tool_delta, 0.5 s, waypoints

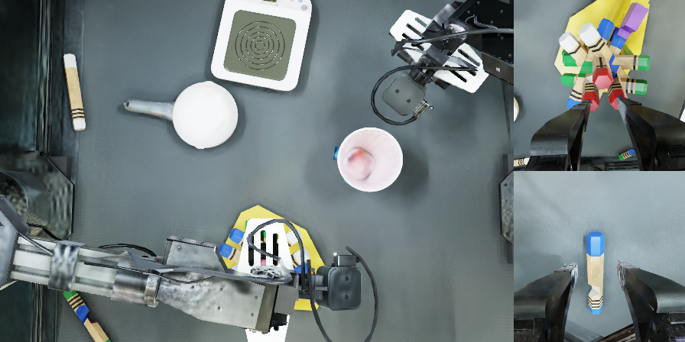R 231 803 227, 0 100 0, -77 0 64, 37. L -32 691 -92, 0 100 0, 0 0 -100, 25. Camera 863, -5 100 7, 100 6 0

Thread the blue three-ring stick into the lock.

R465497494500500500501 L492498469499506501513
